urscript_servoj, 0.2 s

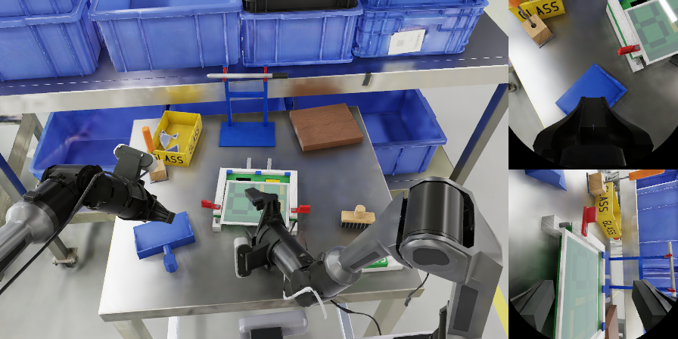R joints 66 106 -33 49 -58 -98, 295 1 58, 87 40 -29, 33 -3 94, 79. L joints -17 70 -47 -9 42 18, 282 187 109, 44 -25 -86, -50 -87 0, 0. Camera -196 19 736, 67 -4 -75, -7 -100 -2
servoj([1.1493, 1.8454, -0.5811, 0.8495, -1.0106, -1.7140]) # right
rq_move(20) # right
servoj([-0.2997, 1.2206, -0.8255, -0.1497, 0.7311, 0.3061]) # left
rq_move(255) # left

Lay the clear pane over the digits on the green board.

servoj([1.1462, 1.8431, -0.5790, 0.8500, -1.0218, -1.7090]) # right
rq_move(0) # right
